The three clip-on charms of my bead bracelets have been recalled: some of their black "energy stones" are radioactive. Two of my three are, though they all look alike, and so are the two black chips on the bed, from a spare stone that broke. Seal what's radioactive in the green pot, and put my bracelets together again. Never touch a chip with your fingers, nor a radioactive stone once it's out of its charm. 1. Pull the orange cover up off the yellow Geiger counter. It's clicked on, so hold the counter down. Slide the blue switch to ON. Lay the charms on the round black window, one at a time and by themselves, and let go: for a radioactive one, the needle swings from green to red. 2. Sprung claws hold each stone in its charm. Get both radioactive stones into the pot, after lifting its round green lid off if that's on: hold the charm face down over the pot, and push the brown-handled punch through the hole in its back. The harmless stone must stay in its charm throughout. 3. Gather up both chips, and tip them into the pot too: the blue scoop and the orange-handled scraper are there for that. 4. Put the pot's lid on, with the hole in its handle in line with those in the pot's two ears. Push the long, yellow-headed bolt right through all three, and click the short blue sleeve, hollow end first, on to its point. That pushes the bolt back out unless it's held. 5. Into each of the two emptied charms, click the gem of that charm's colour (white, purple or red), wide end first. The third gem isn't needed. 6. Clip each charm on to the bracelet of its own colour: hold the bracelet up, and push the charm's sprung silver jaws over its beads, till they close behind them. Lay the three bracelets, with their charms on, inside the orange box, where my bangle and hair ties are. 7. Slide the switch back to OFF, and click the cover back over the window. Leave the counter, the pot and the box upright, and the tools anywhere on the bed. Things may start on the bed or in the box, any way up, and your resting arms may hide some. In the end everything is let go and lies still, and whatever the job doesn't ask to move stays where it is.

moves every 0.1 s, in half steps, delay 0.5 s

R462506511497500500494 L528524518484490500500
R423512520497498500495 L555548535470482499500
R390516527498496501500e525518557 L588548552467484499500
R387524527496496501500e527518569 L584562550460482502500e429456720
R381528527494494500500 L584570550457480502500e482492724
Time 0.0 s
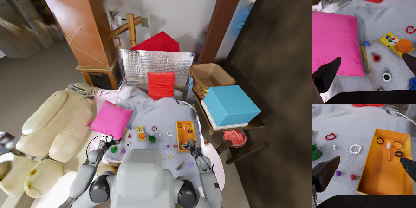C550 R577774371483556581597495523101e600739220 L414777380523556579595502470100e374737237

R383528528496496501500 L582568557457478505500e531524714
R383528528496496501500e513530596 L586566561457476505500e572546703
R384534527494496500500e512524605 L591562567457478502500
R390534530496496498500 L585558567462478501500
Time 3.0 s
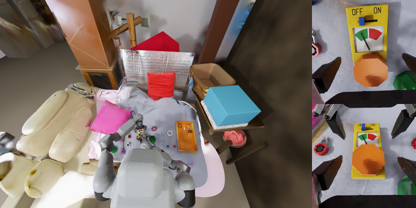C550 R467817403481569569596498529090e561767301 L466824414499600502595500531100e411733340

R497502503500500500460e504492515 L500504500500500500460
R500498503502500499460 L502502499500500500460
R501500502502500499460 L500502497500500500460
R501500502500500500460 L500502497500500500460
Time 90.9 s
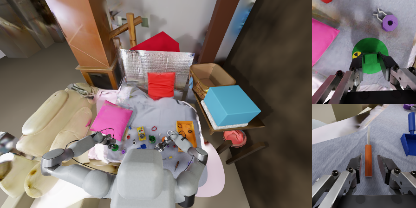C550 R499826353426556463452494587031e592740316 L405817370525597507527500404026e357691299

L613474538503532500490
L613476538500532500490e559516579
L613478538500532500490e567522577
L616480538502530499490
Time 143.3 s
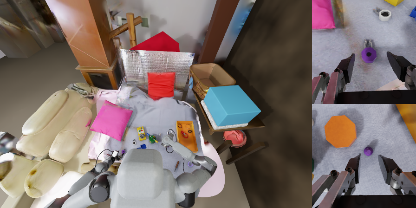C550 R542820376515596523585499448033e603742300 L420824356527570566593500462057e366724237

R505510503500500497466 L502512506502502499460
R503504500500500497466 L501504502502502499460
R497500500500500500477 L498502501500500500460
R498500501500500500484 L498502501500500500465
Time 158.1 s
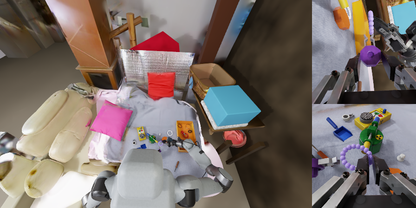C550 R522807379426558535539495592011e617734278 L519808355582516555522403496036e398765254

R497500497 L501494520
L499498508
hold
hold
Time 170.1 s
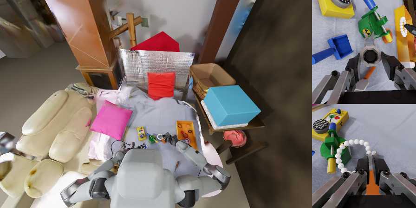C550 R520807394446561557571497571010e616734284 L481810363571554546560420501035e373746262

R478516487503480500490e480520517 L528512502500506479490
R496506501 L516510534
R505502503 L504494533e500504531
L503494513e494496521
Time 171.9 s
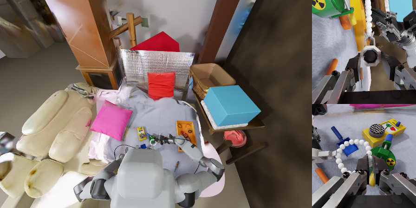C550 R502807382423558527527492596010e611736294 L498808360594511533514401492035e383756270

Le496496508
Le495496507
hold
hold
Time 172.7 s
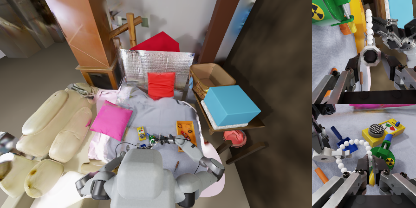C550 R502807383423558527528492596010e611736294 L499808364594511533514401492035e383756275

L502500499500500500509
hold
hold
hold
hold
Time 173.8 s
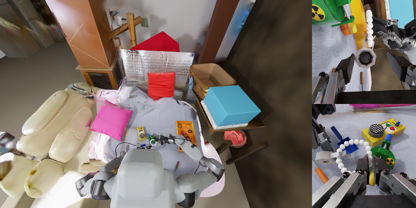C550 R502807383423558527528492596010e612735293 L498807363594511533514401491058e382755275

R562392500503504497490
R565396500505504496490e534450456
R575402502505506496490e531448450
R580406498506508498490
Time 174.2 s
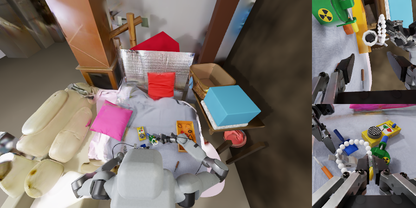C550 R508794382424559527529493595010e617728290 L492807362594511533515401492058e378752274

R591418499506510495490 Le495494512
R595422501505510493490 Le494492515
R601432502505512493490
R609442502505512493490
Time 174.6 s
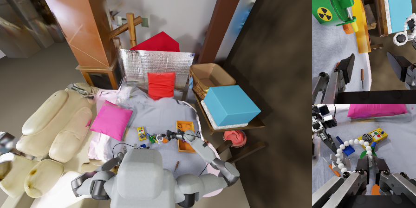C550 R522773382426560531532491594010e624716282 L492807362594511533515401492058e377751276

R615464500506514492490
R622478502505516491490
R622510499504518489490
R619532502505518491490
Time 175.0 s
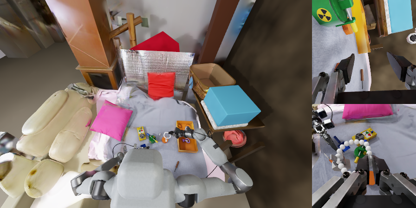C550 R541758381431561538539487591010e629703271 L492807362594511533515401492058e377750277

R607566496504516492490 Le496494511
R597584497504516492490 Le495494512
R579602494501514492490
R564610493501512492490
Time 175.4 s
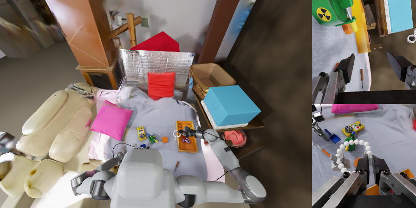C550 R563753382439563547547481586010e630692261 L492807362594511533515401492058e376750277

R546618495502510496490
R535624494500508497490
R522618495499506496490
R513608497500506497490
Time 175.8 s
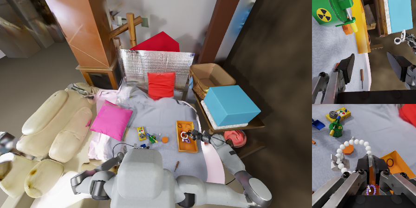C550 R582768382448565556555475580010e630687258 L492807362594511533515401492058e376749278

R504590499
R502582496e494560508
R502574499500502497490e491560505
R500572500
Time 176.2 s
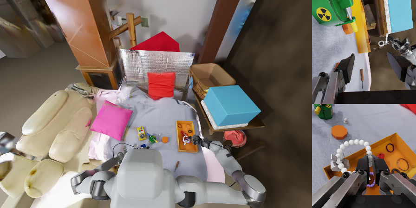C550 R589791382453565559558472576010e630694261 L492807362594511533515401492058e376749278

R501564502 Le496496511
R504554502 Le496494511
R507544499490502506490
R506536498479502512490
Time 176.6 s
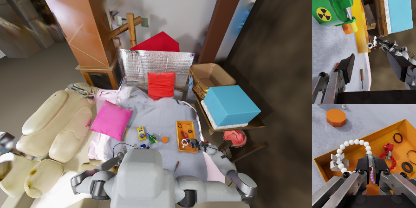C550 R588808381455566560559472576010e629704265 L492807362594511533515401492058e376749278

R509524505474502516490
R511518507471502519490
R514518507470502520490
R512518508470502520490
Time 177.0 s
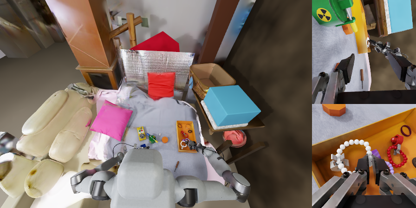C550 R587820381453567558560476576010e627714268 L492807362594511533515401492058e375748279

R514520507471504519490
R514520507471504519490
R514514504482502510518
R514508507496502501518
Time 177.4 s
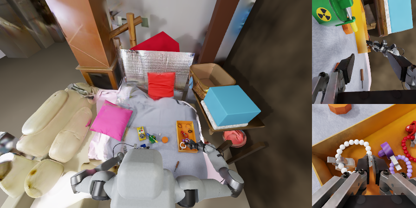C550 R587824381443570543561501579010e623722275 L492807362594511533515401492058e375748279

R510504499499502498516
R503504497499500498505
hold
hold
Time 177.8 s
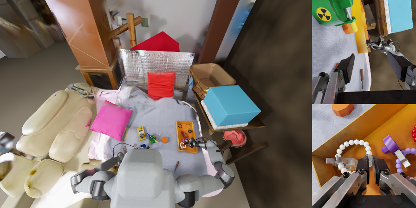C550 R587827382434569531560523576012e619729284 L492807362594511533515401492058e375748279

hold
hold
hold
hold
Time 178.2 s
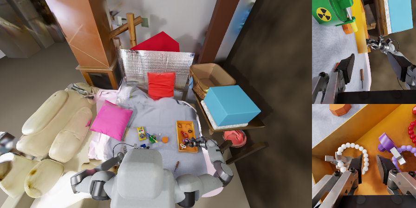C550 R589827382435569531561523576027e618729285 L492807362594511533515401492058e375748280

hold
R513468494 L488498539497496521460
R525434489 L475494576492490543460
R488428502503496495540 L470478601495488554460
R436442514504492489540 L474480603495488556469
R387458522505486488540 L474488603492488556481
R383468525506486485531 L472490607492488556493
R382482524506486485520 L475492610494488558500
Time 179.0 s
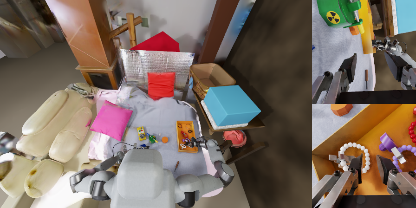C550 R591822380436570530561523576027e620727283 L489810369589528536531405497031e373746282

R380488525506484485509 L474496608494488558500
R379498524506484485500e476536533 L474504608492488556500
R381502527506486485500e470542539 L469510609491488557500
R386512526507488486500 L469516609491486557500
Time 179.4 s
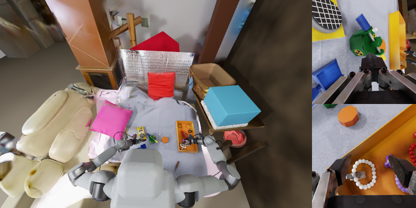C550 R576814384442576529559515579078e622722282 L481811390564565540568427509000e375742294

R391518526506488485500 L466518609491486557500
R412528517503490487500 L470524588492488549500
R433530514504492492500 L471526571492490540500
R471522506 L478520536495494522500e550470544
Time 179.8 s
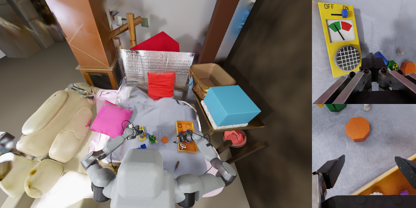C550 R554815389450582526553506585087e618726288 L475813411527588539591463520000e390744315

R493510501 L488508513498496507500e511480519
R504502502 L488502505
L496502501
hold
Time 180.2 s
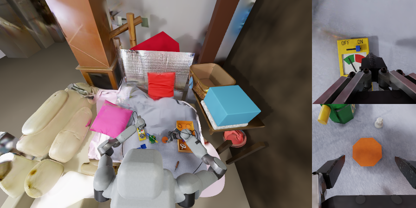C550 R536820393455586526547498588087e612733296 L470817429493593535596497528000e410741334

hold
R501520504 L499528498
R500544506 L497556497
R493554501 L496556493
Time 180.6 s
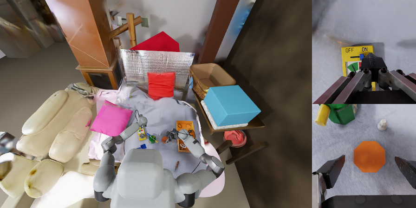C550 R535821393456586525546498589087e610735297 L469818431490593534596500529000e415739338

R490554498 L496538493
R491538502 L488514495e488488505
R493528501 L477504491e473484502
R497514500500500500460 L464498494
R497506497498500501460 L469500492
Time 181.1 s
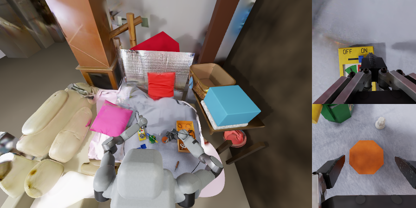C550 R534828395456586526547497588087e608736298 L469825430489593534596500530000e415739337

R499502498498500501460e504490507 L479500491
R499502498500500500460e504488507 L488502492
R500504497500498500460 L496502495
R500502497500498500460 L500502497
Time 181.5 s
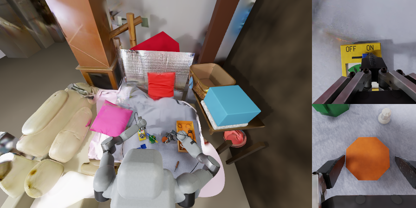C550 R533833395456586526547497588078e606739300 L464826430489593534595500530000e413739337

R502502496 L500502497
R500502494 L500502497
R500502494 L500502497
R502502496
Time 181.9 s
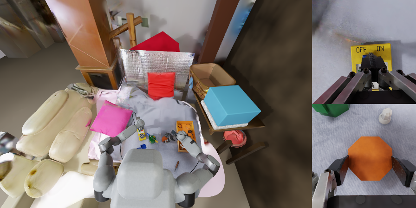C550 R533833396456586526546497589070e606738300 L462826429489593534595500530000e409738336

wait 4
R499474498 L506476500
R499446498 L510452502
R477414507 L498446528
R455396515 L482454550
R425398516 L465460561
R415410517 L462458563e506452532
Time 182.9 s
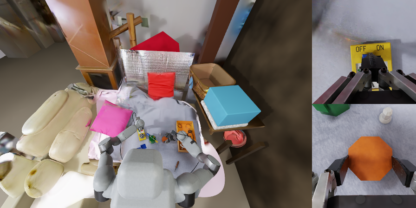C550 R534833394456586525546498589070e607737300 L462826428489594533595501530000e409738336

R399426517 L468460558e506450532
R401438516e489390598 L467464554
R399456514e470402598 L479482531
R399464517 L493494511
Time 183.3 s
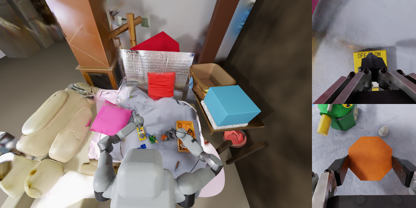C550 R528816395457587525547498588070e609730304 L459817435489594534596500529000e409733339

R392480515
R391490516e428470573 Le498478510
R394508516e422488566 Le496474511
R396520519 L494494505
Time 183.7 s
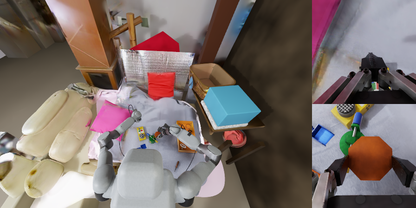C550 R507804399455586526548499588070e605719318 L453811444489593534595500530000e410727343

R405542515 L497496505
R414556512 L500498503
R439560512e431512530 L500496503
R462560511e445500525 L500496503e499478508
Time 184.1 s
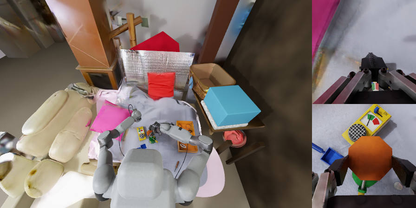C550 R485802401456586525546498589070e592713332 L454811443490594533596500529000e410725344

R492548509 L501496504e499474511
R499532508 L495494507
R498514504 L498496504
R496504501e492488506
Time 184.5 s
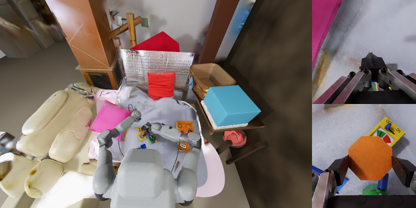C550 R467812402455586525546499589070e578717339 L454811444489594534596500529000e409723345

R496496501e494486508
R497496505
R495494504
R494496502
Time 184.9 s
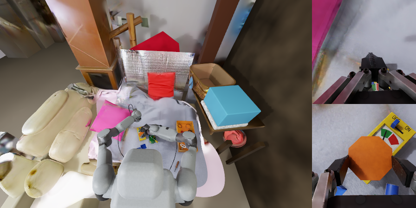C550 R467820404456586525546498589070e573717341 L454811444489594534596500529000e409721346

R494496502
R494496502
R494496502
R494496502
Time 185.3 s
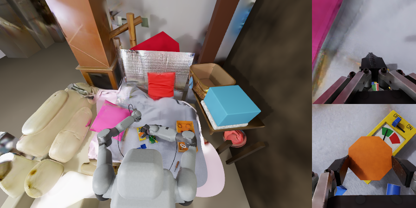C550 R467820404456586525546498589070e572717342 L454811444489593534596500529000e409720346

R497496503
R497496503
R497496503
R497496500
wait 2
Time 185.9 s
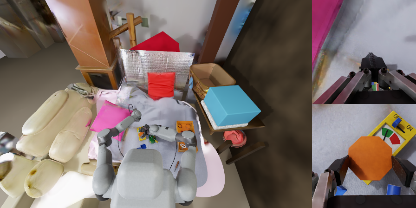C550 R466819404456586525546498589070e572716342 L454811444489593534596500530000e409720346

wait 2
R497504500
R496510498500498500490
R496516498
R500520497e486486509
R502522496e488484510
R504518502
R504520502
R506526498
R509532495
R509534492e490502503
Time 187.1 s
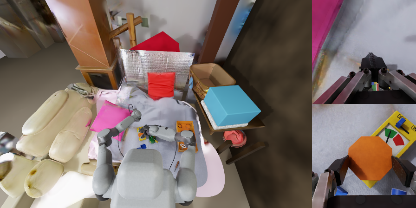C550 R465822403455586525545498589070e570716343 L454811444489593534596500530000e409720346

R511530491e491498502
R500500500500500500490
R500500500
hold
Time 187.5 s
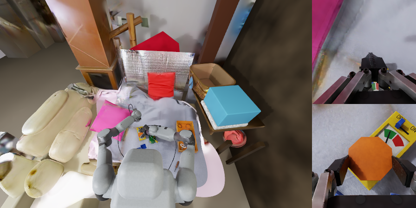C550 R464823405454585526545497589070e568715344 L454811444489593534596500530000e409720346

hold
R503502497
R505500496
R505500496
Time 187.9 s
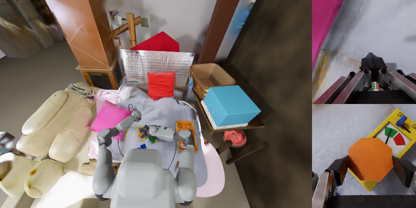C550 R464824405454585526546498589070e568715344 L454811444489593534596500530000e409720346

R506500498
R506502498501500502490
R504504499e503494500
R503508500503500503490e503496500
R503510500504500505490
R504512499
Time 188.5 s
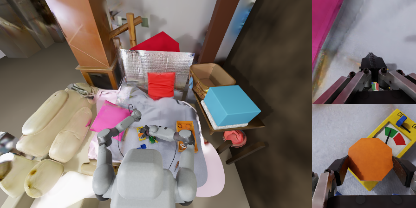C550 R464824404454585526546498589070e568715344 L454811444489593534596500530000e409720346

R507516496
R506520495500500500490
R506522495500500503490
R508520494
